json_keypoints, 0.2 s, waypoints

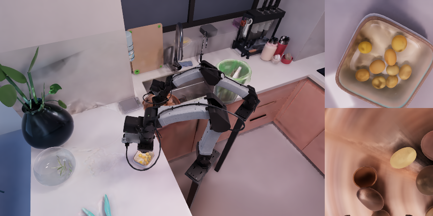R 490 69 -73, 30 20 -93, -15 -96 -25, 31. L 233 433 133, 15 12 -98, 68 -74 2, 29. Camera -139 727 969, 43 -49 -76, -75 -66 0
{"right": {"points": [454.5, 45.0, 38.8, 494.3, 93.6, -66.6, 486.5, 44.4, -79.6]}, "left": {"points": [214.7, 419.6, 250.8, 249.8, 415.4, 133.5, 216.6, 451.5, 132.6]}}

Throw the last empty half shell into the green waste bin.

{"right": {"points": [457.0, 52.3, 31.6, 498.6, 101.7, -72.7, 490.8, 53.1, -86.4]}, "left": {"points": [216.0, 418.9, 250.2, 250.5, 415.4, 132.7, 217.2, 451.5, 132.1]}}
